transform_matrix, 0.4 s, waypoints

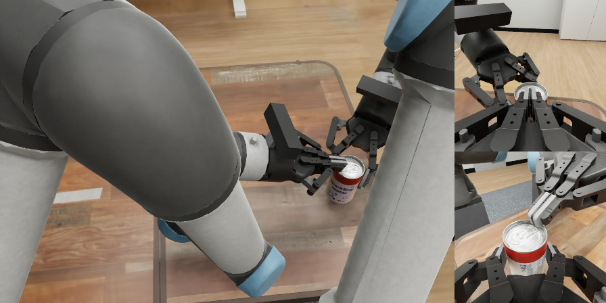R 396 -236 83, -71 54 -46, 61 79 0, 50. L 387 -201 130, 11 -91 -39, -99 -13 1, 1. Camera -37 30 740, 61 -6 -79, -10 -99 0
right matrix: -0.364 0.607 -0.707 0.396 0.281 0.795 0.538 -0.236 0.888 -0.003 -0.459 0.083; gripper: 0.050
left matrix: 0.054 -0.992 0.115 0.387 -0.383 -0.127 -0.915 -0.201 0.922 0.005 -0.387 0.130; gripper: 0.001

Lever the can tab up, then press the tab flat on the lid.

right matrix: -0.362 0.607 -0.707 0.396 0.280 0.794 0.539 -0.236 0.889 -0.003 -0.458 0.083; gripper: 0.010
left matrix: 0.052 -0.992 0.112 0.386 -0.384 -0.123 -0.915 -0.203 0.922 0.005 -0.387 0.137
